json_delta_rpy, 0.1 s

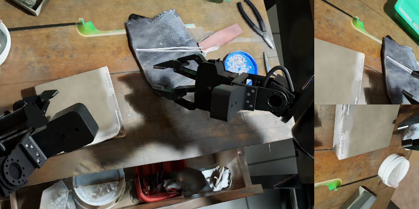R 345 -48 80, 39 72 -57, 87 -10 48, 32. L 314 150 84, 54 -47 -70, -83 -43 -35, 32. Camera 178 178 730, 17 -30 -94, -18 -95 27

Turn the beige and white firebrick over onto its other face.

{"right": {"position": {"x": -4.1, "y": 8.7, "z": 1.0}, "rotation": {"roll": -1.1, "pitch": -3.2, "yaw": 3.2}, "grip": 0.35}, "left": {"position": {"x": -2.1, "y": 11.3, "z": 1.9}, "rotation": {"roll": 1.1, "pitch": -4.8, "yaw": -5.2}, "grip": 0.34}}
